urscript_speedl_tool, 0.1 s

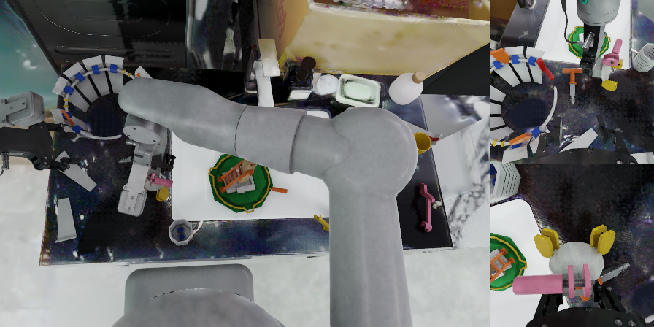R -87 812 247, -4 100 -6, -99 -3 16, 34. L -239 710 247, 68 71 19, 27 0 -96, 45. Camera 881, 14 94 31, 99 -15 0

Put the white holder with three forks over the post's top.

speedl(in_tool([-0.026, -0.051, -0.038, -0.16, 0.32, 1.01]), a=5) # right
rq_move(255) # right
speedl(in_tool([0.000, 0.000, 0.000, 0.00, 0.00, 0.00]), a=5) # left
rq_move(89) # left
